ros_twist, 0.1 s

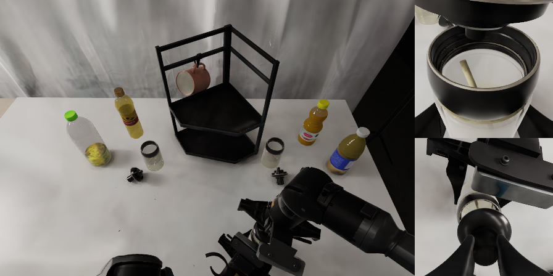R 176 -114 166, 7 9 -99, 31 94 10, 22. L 177 -112 40, 72 -57 -41, -62 -78 0, 62. Camera 2 1 717, 62 5 -79, 5 -100 -3

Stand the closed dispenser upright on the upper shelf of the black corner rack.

right_twist: {linear: {x: 0.008, y: 0.003, z: -0.039}, angular: {x: -0.10, y: 0.11, z: 0.00}}
right_gripper: {position: 0.018}
left_twist: {linear: {x: 0.000, y: 0.000, z: 0.000}, angular: {x: 0.00, y: 0.00, z: 0.00}}
left_gripper: {position: 0.022}
